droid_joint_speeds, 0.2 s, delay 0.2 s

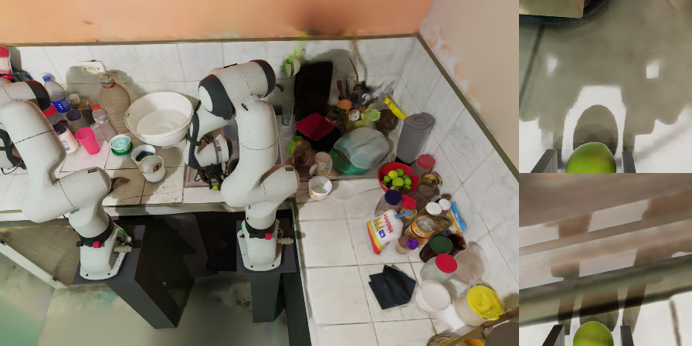R joints 13 8 21 -163 16 163 31, 259 -112 17, -16 3 -99, -21 -98 0, 40. L joints 31 39 17 -113 -48 157 72, 434 793 16, 26 7 -96, 26 -97 -1, 46. Camera -599 -267 1189, 62 -3 -78, -5 -100 0

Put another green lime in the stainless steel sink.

[0.00, -0.01, 0.00, 0.00, 0.00, 0.00, 0.00, 0.54, 0.00, 0.00, 0.00, 0.00, 0.00, 0.00, 0.00, 0.49]
